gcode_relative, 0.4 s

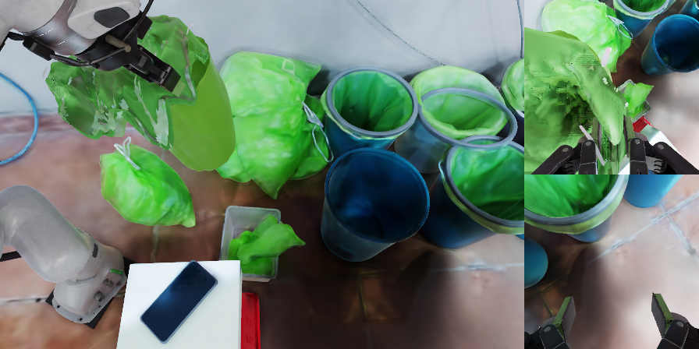R 346 -532 381, 46 0 -89, -2 -100 0, 88. L 260 219 661, 43 -18 -89, -24 -97 8, 29. Camera -33 -78 1065, 44 21 -87, 42 -91 0

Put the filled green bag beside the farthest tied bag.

T2 G91 G1 X-2.0 Y47.1 Z-3.7 A0.4 B0.8 C5.0 S0.0
